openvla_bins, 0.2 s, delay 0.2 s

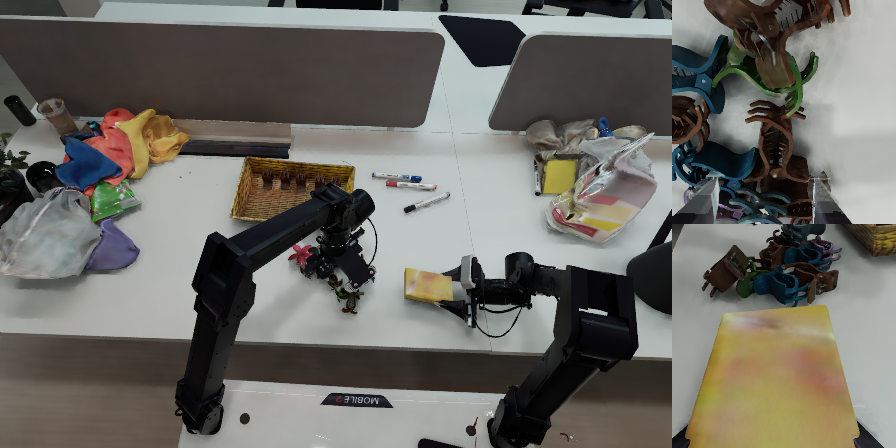R 233 148 920, -93 1 37, 22 -80 57, 60. L -6 101 928, -3 56 83, -76 53 -39, 39. Camera 896, 1 -56 -83

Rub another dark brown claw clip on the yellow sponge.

128 128 128 128 128 128 61 128 129 130 128 128 128 114
